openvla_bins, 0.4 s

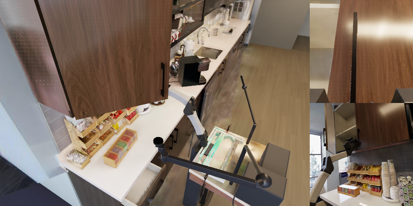R -105 -290 1540, -62 -78 -11, 51 -51 69, 30. Camera 1369, 0 -80 -60

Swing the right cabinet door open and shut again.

144 144 134 128 130 129 101
